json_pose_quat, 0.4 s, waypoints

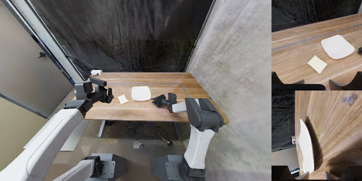R 477 -131 33, 71 56 -43, -31 -29 -90, 38. L 376 222 224, 83 -29 -48, -35 -94 -4, 59. Camera 30 15 650, 69 3 -72, 2 -100 -2
{"right": {"position": [0.477, -0.131, 0.033], "rotation": [0.478, -0.766, 0.355, -0.242], "gripper": 0.038}, "left": {"position": [0.376, 0.222, 0.224], "rotation": [0.076, 0.845, -0.163, 0.504], "gripper": 0.059}}

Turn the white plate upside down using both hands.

{"right": {"position": [0.482, -0.131, 0.018], "rotation": [0.494, -0.757, 0.364, -0.225], "gripper": 0.037}, "left": {"position": [0.374, 0.223, 0.221], "rotation": [0.073, 0.849, -0.159, 0.498], "gripper": 0.058}}
